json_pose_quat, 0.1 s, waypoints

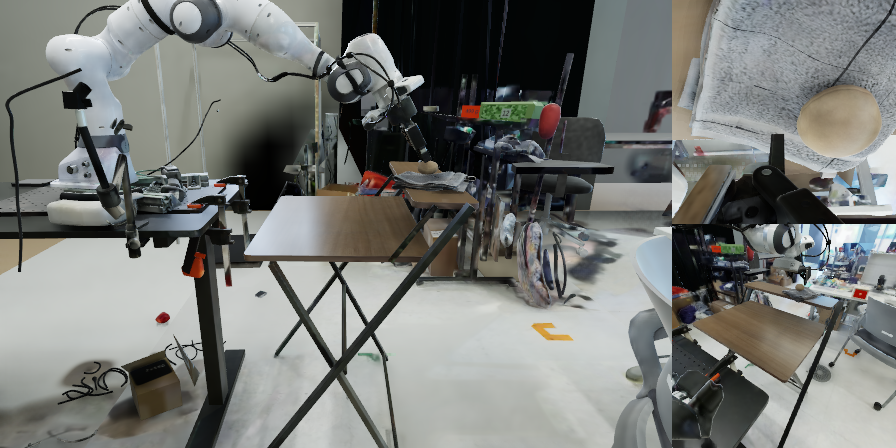R 891 -41 200, 50 0 -87, 1 100 0, 68. Camera 697 -1203 357, -4 96 -28, 100 4 0
{"arm": {"position": [0.891, -0.041, 0.200], "rotation": [0.259, 0.003, 0.966, -0.001], "gripper": 0.068}}

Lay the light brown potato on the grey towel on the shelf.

{"arm": {"position": [0.843, -0.041, 0.261], "rotation": [0.257, 0.003, 0.966, -0.001], "gripper": 0.072}}
